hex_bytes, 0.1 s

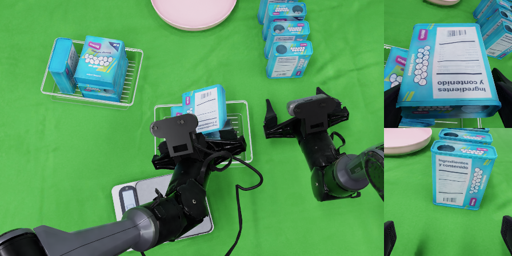R 208 882 434, -16 37 91, 97 -8 21, 99. L 23 807 332, 18 57 80, 92 -39 7, 81. Camera 948, 0 92 39, 100 0 0

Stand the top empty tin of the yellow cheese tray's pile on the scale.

87570471690C8317100007EF8677D077871F6CF40C
